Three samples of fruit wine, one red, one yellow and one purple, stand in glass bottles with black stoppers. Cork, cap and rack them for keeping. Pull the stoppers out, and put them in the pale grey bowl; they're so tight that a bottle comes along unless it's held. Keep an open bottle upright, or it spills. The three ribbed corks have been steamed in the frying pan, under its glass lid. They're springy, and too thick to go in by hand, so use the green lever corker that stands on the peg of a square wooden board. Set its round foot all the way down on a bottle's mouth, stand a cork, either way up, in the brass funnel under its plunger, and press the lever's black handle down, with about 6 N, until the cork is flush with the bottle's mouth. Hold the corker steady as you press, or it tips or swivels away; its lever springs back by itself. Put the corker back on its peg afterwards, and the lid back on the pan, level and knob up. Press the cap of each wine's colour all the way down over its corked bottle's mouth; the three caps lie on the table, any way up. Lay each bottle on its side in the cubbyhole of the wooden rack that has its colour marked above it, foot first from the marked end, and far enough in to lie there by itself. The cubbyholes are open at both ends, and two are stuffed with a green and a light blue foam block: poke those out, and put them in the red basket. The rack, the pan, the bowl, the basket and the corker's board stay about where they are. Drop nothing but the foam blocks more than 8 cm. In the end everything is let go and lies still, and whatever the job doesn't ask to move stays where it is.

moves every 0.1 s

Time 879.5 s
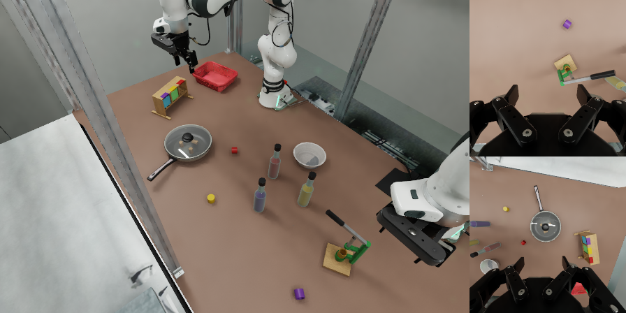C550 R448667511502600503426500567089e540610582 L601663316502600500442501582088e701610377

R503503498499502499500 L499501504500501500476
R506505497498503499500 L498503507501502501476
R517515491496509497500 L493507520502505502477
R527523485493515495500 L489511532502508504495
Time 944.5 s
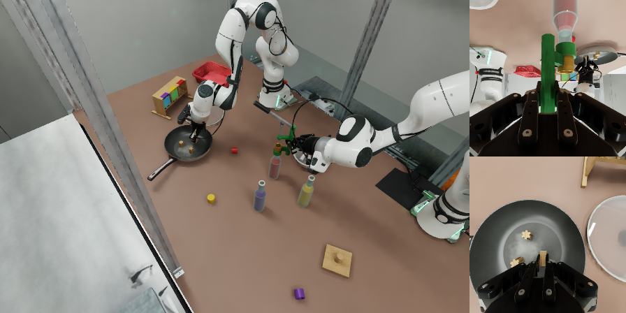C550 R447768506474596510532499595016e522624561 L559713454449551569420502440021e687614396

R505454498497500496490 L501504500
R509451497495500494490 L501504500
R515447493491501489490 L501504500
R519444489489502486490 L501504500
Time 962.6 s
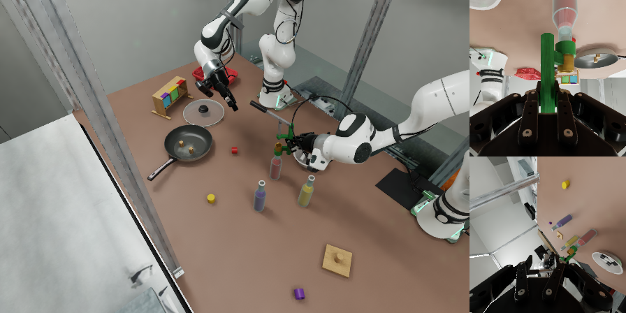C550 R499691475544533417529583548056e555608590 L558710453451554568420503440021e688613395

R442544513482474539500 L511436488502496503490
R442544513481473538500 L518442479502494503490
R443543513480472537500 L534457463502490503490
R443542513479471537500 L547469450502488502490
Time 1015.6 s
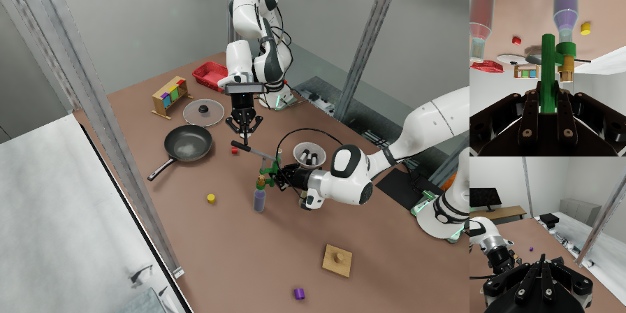C550 R510668402508552415401497489000e520621569 L538714410433547557437503423021e678618388

R470533489498500496500 L501506500
R471542489498499496500 L501507500
R473549489498499497500 L501508500
R477553489498499497500 L501508500
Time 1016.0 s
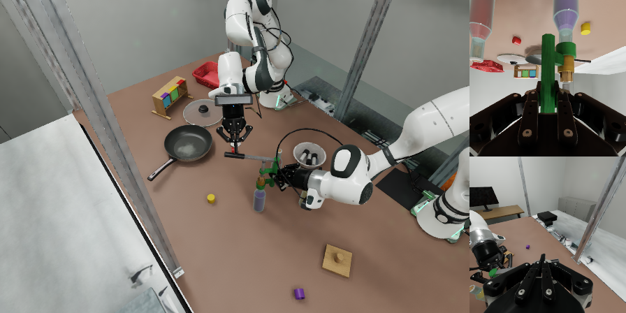C550 R502679402508552415401499490000e514626566 L538714410432547557437503422021e678618388

R482555489498498498500 L501508500
R490555491498498498500 L501508500
R494558493 L502509500
R498559495 L502509501
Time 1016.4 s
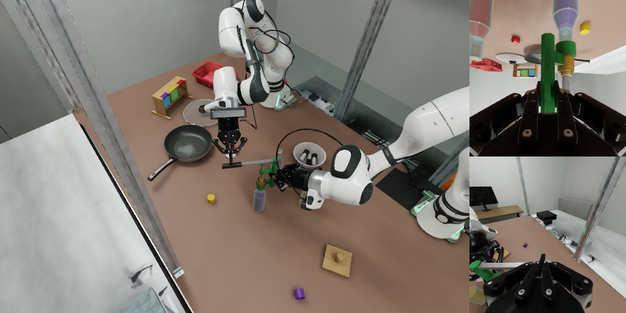C550 R499691400508550414401499490000e507633563 L537713410432547557437503422021e677618388

R503562497 L502510502
R508562499 L502510500
R512561501 L502511498
R515556502 L502511498
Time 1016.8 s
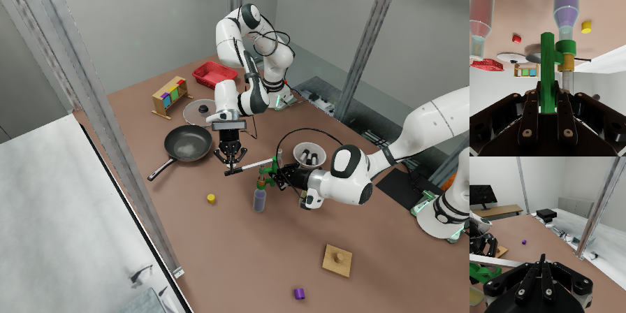C550 R500704399508549413401499490000e504639559 L537713411432546557437503423021e677618388

R517554503 L502511498
R519552504 L502511498
R521553504502498499500 L502510498
R521552505503498499500 L502511498
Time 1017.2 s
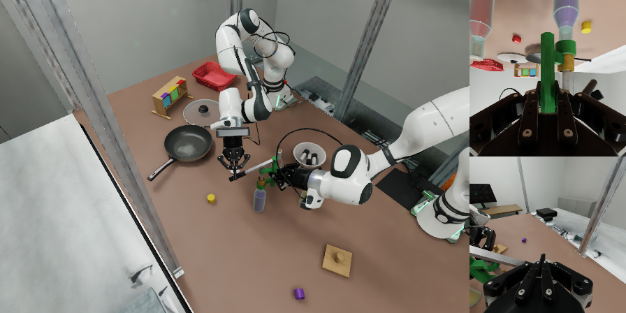C550 R503712399508548412400499491000e503642556 L537713411432546557437503423021e677618388

R522551505503498499500 L502511498
R520547506504497499500 L502511498
R522547507505496498500 L502511498
R522546508506495498500 L502511498
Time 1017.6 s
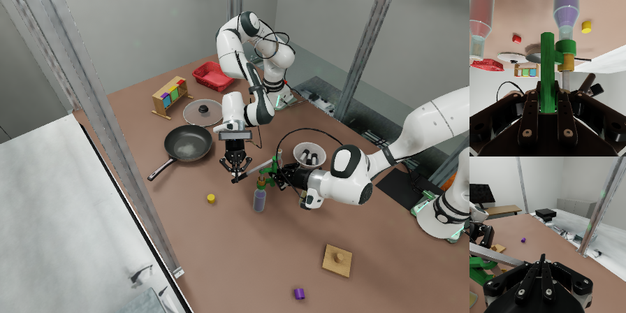C550 R504715399506546412400498492000e504644553 L537713411432546557437503423021e677618388

R519541508505496498500 L502511498
R516536507505496498500 L502511498
R516536507505496498500 L502511498
R516536507505496498500 L502511498
R516536507505496498500 L502511498
R516536507505496498500 L502511498
R516536507505496498500 L502511498
R514533507505496498500 L502510498
R512529507505496498500 L502509498
R506520506505496498500 L502508498
R500510505505496498500 L502506498
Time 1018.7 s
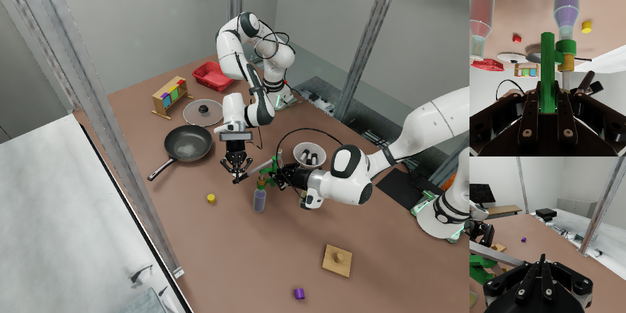C550 R505716399506546412400498492000e503644553 L537713411432546557437503423021e677618388

R493493505505496498500 L502505498
R487476504505496498500 L502505498
R484454503504497499500 L502505498
R485438502504498500500 L502505498
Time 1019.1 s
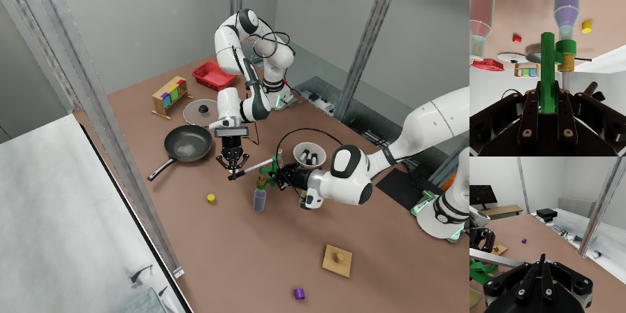C550 R501708399509548412401499490000e503642557 L537713411432546557437503423021e677618388

R494428503503498500500 L502505498
R503423504504499499500 L502505498
R516424506504500498500 L502505498
R525426508504500497500 L502505498
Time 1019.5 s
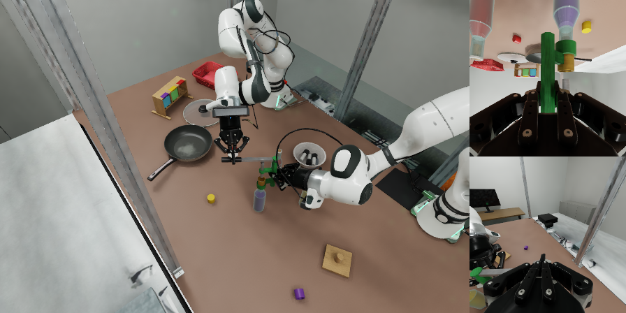C550 R502684398510547412401497488000e508632563 L537713411432546557437503423021e677618388

R530432513504501497500 L502505498
R532436518504501497500 L502505498
R523444528505502497500 L502505498
R514452538505502497500 L502505498
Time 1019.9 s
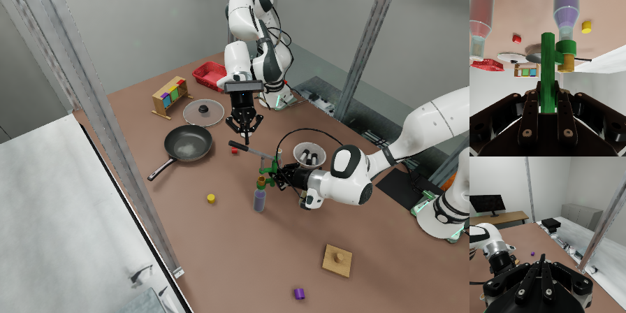C550 R513661401511547412401498486000e517623570 L537713411432546557437503423021e677618388

R500470549507503494500 L502502498
R489485555508503491500 L502500498
R480507560511503484540 L502495498
R476522563513503478540 L502489498
